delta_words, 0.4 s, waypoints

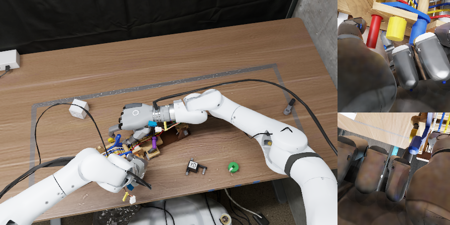R -171 1007 429, -49 86 -11, 83 43 -35, 29, tips -63 -143 232, -59 -181 233, -30 -145 134, -9 -147 131, 10 -153 122. L -182 1060 336, -65 55 52, 74 59 31, 27, tips -61 149 223, -60 186 224, -30 153 127, -9 155 123, 10 160 115. Camera 1131, 0 88 47, 100 0 0

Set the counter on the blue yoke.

R right 19 up 38 away 3 tipleft 1 open 31t496508501i496491502m500500500r500500500 L right 27 up 20 near 17 tipaway 1 ccw 2 tipright 2 open 3t500500500i500500500r500500500
